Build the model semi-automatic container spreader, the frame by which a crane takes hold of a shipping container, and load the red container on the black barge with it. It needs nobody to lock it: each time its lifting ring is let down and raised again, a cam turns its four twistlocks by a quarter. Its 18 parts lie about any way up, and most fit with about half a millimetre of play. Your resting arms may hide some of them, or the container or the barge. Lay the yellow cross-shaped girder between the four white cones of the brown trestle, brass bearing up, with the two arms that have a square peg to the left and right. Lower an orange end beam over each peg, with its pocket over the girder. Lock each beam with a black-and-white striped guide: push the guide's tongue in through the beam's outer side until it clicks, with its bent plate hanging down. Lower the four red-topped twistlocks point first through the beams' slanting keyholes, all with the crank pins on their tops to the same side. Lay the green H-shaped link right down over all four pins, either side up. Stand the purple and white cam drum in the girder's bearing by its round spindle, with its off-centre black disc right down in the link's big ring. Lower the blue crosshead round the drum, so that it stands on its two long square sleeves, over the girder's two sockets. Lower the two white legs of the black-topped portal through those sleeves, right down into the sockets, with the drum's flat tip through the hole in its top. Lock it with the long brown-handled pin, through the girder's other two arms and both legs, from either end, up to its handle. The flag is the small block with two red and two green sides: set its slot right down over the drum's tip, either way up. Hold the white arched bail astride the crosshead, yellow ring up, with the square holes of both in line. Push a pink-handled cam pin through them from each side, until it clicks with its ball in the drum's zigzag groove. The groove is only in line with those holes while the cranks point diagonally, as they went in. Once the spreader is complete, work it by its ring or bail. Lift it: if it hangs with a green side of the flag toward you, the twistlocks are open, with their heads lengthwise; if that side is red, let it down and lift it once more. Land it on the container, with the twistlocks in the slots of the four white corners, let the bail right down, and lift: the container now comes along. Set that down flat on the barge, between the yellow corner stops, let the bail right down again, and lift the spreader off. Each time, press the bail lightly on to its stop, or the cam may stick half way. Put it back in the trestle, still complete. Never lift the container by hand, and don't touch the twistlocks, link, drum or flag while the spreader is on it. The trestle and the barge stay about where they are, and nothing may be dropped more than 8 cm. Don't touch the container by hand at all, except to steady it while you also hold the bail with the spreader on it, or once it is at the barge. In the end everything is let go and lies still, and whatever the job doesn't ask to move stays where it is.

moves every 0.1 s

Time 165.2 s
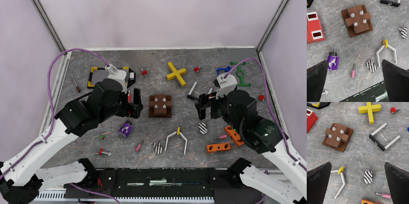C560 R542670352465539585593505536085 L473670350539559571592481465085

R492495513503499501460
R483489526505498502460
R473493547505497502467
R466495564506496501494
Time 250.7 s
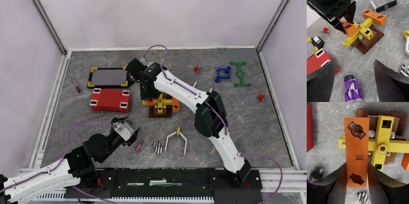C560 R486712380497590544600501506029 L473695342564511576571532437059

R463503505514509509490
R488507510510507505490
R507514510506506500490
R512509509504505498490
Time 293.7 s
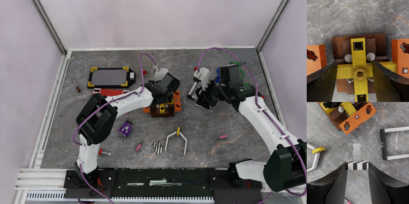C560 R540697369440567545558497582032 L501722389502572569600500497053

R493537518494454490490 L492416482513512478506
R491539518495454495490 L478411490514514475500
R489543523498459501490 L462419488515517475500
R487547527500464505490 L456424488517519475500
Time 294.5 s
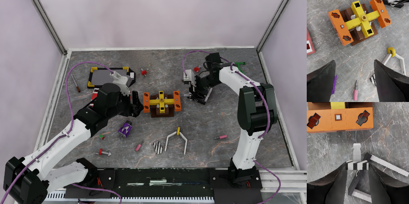C560 R536722390432573508504492600032 L474693359553552567585469457059

R493517477490500503490 L482467481526515488500
R494514477489500503490 L486477488522509491500
R495511479490500502490 L494478501517504494500
R496511478489500502490 L498478510513501495500
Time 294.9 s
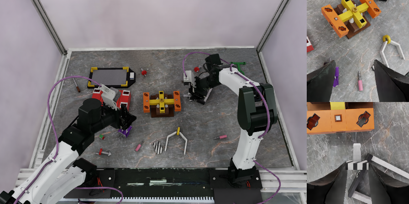C560 R536723390431572509504492600032 L469693350564541565577469444059

R496512478489500502490 L500473517512498495500
R496512477489500502490 L500473519511497495500
R497511478489500501490 L499473519511496495500
R499511480490500500490 L499473520511496495500
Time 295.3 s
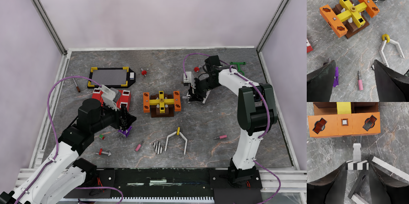C560 R534724387429570506504495600032 L469693350565541564576470443059

R501509486492501498490 L500473519511496495500
R503504492495501498490 L501475515510497495500
R502500497 L502477512509498496500
R501499500 L501480509507498497500
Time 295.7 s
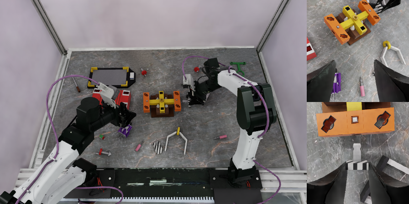C560 R535726383430571501504502600032 L469689353564535568577471443059

R501498501 L501485506505499498500
R501498503 L500491504503499499500
R500498503
R500497503 L499503500
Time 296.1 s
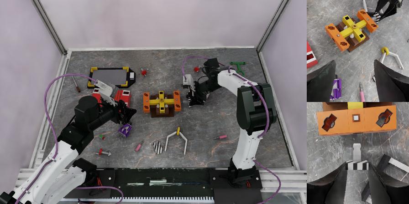C560 R535727383430572501504503600032 L470686355565531570576472442059

R499497503 L499504499
R499497503 L499504499
R499497503 L499504499
R499497503 L500503499
R499497503 L500503498
R499497503 L500503498
R499497503 L500504498
R500497503 L500503498
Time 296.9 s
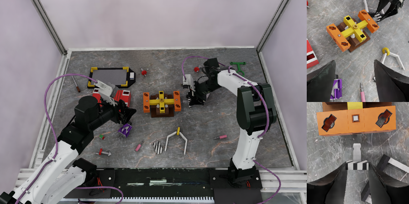C560 R535726383430572501504503600032 L469686355564531570577472442059

R500498502 L500503498
R500499502 L500503498
L500503499
L500502499
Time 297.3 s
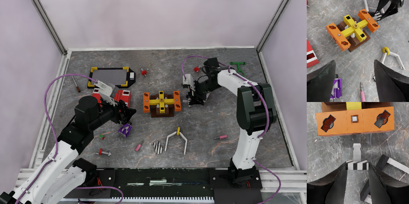C560 R535726384430572501504502600032 L469686355564531570577472442059

L500502499
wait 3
R499499500
R498499499
R496499499500499500490
R494499500
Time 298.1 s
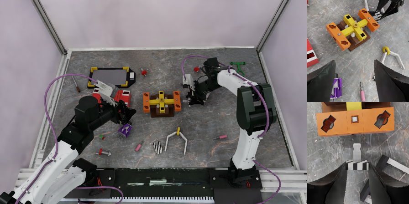C560 R535726384430572501504502600032 L469686355564532570577472442059

R493499500501498500490
R493500500
R495501499
R497502500
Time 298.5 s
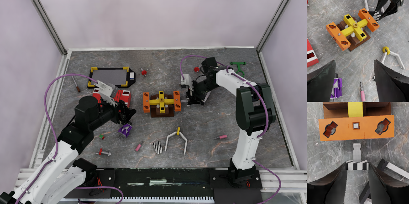C560 R533725384430572501502501600032 L469686355564532570577472442059

R499502500
hold
hold
hold
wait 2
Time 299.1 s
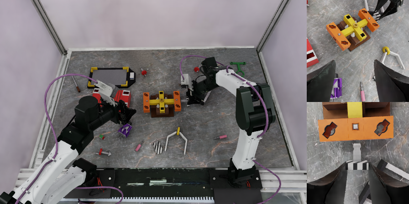C560 R533725384430571501502501600032 L469686355564532570577472442059

hold
hold
R500502499
R500502499
R500502499
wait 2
R500502500
R500502499
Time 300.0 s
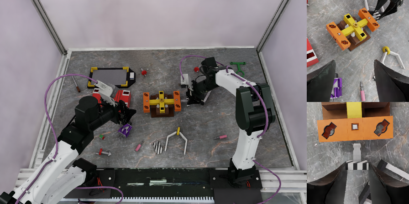C560 R532726384430572501502501600032 L469686355564532570577472442059

hold
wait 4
R497500499500499500490
R494500499500498500490
R494500500
